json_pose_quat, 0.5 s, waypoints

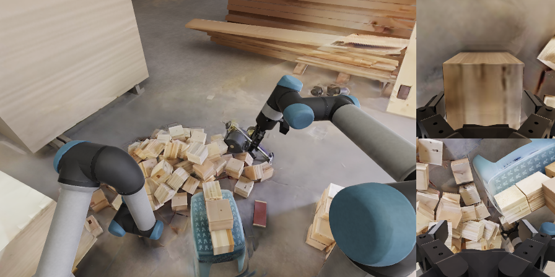R 536 -151 575, -5 36 -93, -92 34 18, 85. L 449 391 69, 0 0 -100, 98 19 0, 85. Camera -71 42 1226, 71 -2 -71, -5 -100 -2
{"right": {"position": [0.536, -0.151, 0.575], "rotation": [0.079, -0.551, 0.814, 0.166], "gripper": 0.085}, "left": {"position": [0.449, 0.391, 0.069], "rotation": [0.002, -0.634, -0.773, -0.001], "gripper": 0.085}}

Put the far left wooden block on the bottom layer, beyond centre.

{"right": {"position": [0.535, -0.151, 0.575], "rotation": [0.079, -0.552, 0.813, 0.166]}, "left": {"position": [0.447, 0.392, 0.065], "rotation": [0.001, -0.634, -0.773, -0.002], "gripper": 0.043}}
